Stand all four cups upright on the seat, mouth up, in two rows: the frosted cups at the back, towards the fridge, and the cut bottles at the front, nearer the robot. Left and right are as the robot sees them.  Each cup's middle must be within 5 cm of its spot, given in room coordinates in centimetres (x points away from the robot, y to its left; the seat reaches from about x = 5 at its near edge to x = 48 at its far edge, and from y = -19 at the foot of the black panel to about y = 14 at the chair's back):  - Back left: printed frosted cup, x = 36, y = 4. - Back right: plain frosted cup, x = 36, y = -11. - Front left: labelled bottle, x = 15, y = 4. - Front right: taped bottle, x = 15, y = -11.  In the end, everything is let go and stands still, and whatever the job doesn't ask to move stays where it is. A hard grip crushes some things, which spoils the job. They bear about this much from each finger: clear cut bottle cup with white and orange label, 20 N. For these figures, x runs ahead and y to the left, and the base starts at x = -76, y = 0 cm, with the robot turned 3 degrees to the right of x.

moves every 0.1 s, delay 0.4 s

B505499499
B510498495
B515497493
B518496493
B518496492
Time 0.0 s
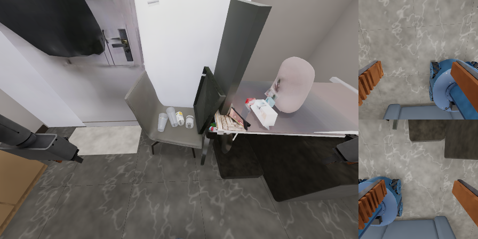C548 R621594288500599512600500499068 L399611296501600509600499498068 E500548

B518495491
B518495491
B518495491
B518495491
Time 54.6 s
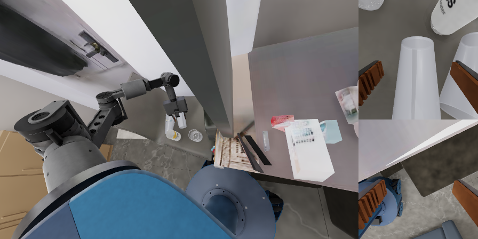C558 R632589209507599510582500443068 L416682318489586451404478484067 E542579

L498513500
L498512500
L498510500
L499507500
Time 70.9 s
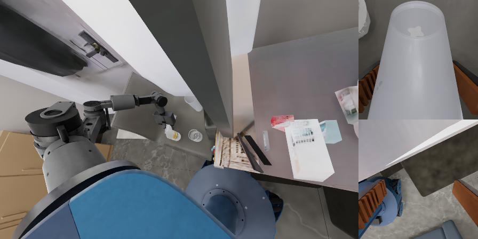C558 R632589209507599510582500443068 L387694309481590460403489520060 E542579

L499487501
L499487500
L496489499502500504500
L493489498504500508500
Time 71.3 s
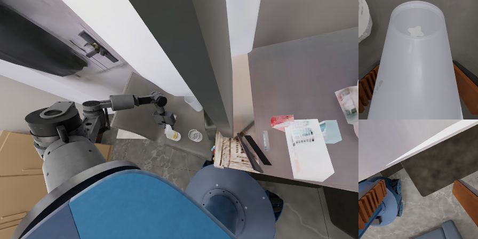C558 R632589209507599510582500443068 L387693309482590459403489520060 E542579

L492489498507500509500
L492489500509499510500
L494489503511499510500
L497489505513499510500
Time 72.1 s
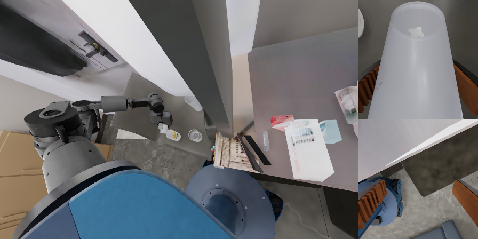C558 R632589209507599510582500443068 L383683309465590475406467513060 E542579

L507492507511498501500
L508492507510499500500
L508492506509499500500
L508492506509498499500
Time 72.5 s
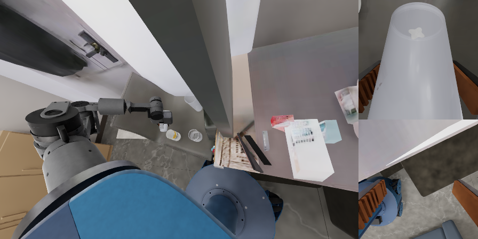C558 R632589209507599510582500443068 L385678312459591491409459502060 E542579

L505496503505499499500
hold
hold
hold
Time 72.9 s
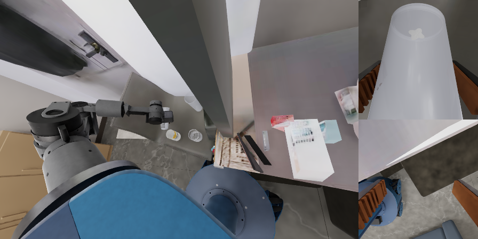C558 R632589209507599510582500443068 L388675315459591504409459493060 E542579

L499501503501499501500
L499504510505498502500
L499509520510497503500
L499512527515496504500
L501513531519496504500
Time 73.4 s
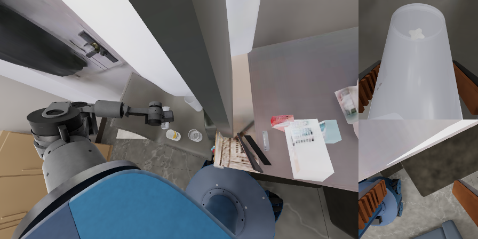C558 R632589209507599510582500443068 L389674316459591506409460491060 E542579

L505514534522496503500
L509513533524496502500
L514510530525497500500
L520508525525498497500
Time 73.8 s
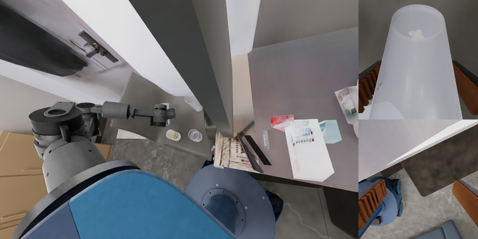C558 R632589209507599510582500443068 L388678326454586520412458478060 E542579

L524505520524499496500
L525502514522500495500
L526501508519501494500
L524500505515502494500
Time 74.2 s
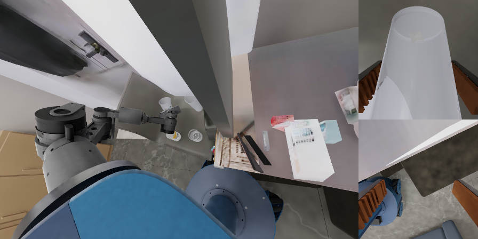C558 R632589209507599510582500443068 L394683342451571551415473456060 E542579

L519499502511502495500
L511499500507501497500
L504500499
hold
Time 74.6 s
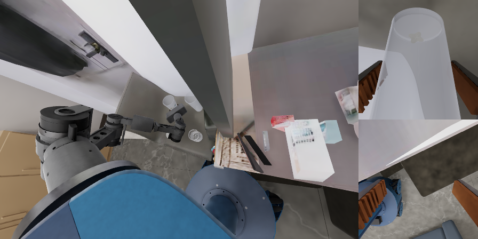C558 R632589209507599510582500443068 L403684346456558568413493451060 E542579

hold
hold
hold
L500503500
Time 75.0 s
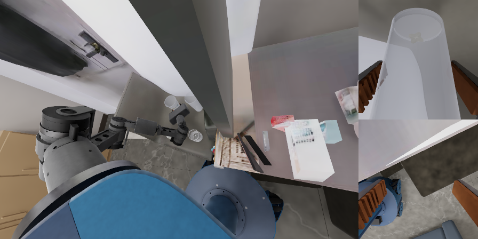C558 R632589209507599510582500443068 L407683346459554574413500451060 E542579

L500506500
L501508500
L501510499
L500508499
L500506500
L501505500
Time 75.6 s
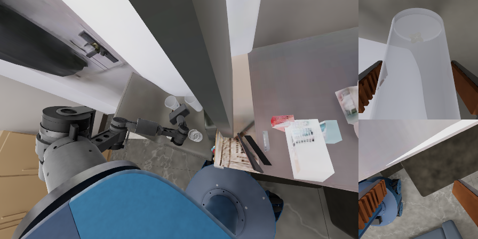C558 R632589209507599510582500443068 L407685346459553574413500451060 E542579

L501503500
L500501500500500500514
L500500500500500500508
hold
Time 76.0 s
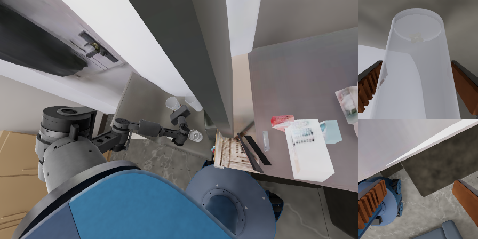C558 R632589209507599510582500443068 L407688346459553574413500451060 E542579

hold
hold
hold
L502498496
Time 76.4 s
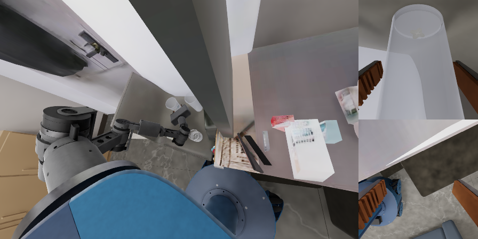C558 R632589209507599510582500443068 L407689346459553574413500451067 E542579

L505495492
L506494491
L505493491
L505493491
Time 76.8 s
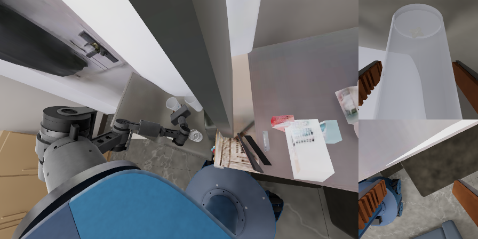C558 R632589209507599510582500443068 L407689346459553574413500451067 E542579

L505493491
L505493491
L504493492
L504493492
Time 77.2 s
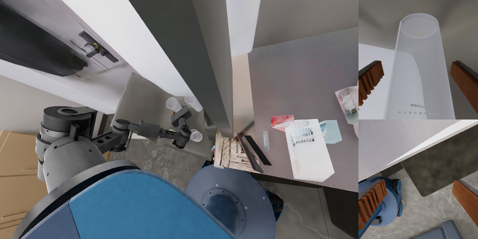C558 R632589209507599510582500443068 L409686342459554574413500451067 E542579

L504493491
L504493491
L505493491
L505493492
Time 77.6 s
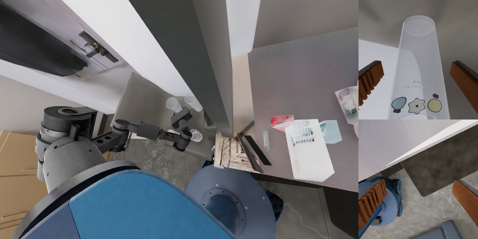C558 R632589209507599510582500443068 L411683338459554574413501451067 E542579

L505493492
L503496495
hold
hold
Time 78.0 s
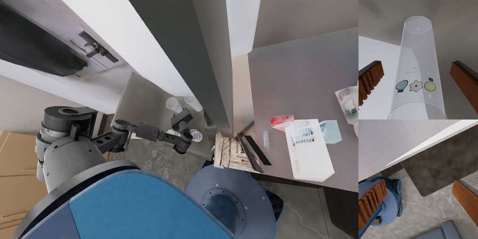C558 R632589209507599510582500443068 L413680335459553574413501451067 E542579

hold
hold
hold
hold
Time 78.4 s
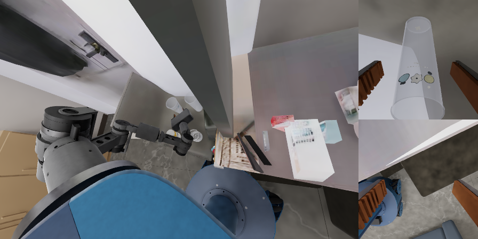C558 R632589209507599510582500443068 L414678333459553574413501451067 E542579

hold
hold
hold
hold
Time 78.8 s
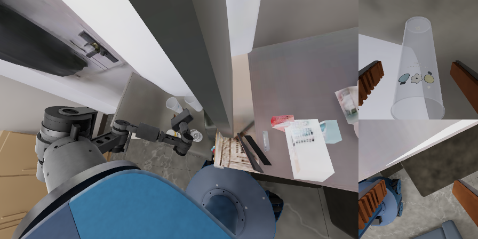C558 R632589209507599510582500443068 L414678333459553574413501451067 E542579

hold
hold
hold
hold
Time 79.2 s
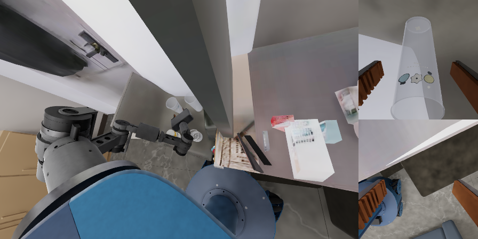C558 R632589209507599510582500443068 L414678333459553574413501451067 E542579

done
